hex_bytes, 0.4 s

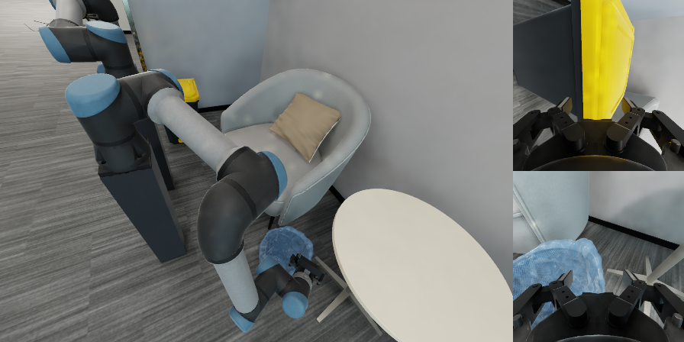R 330 900 301, 46 59 66, 84 -4 -55, 85. L -734 784 1467, 87 46 17, 43 -88 18, 85. Camera 1242, 8 74 67, 99 -11 0

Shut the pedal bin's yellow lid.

8008008008008008000028007FC7E27E97F982400B
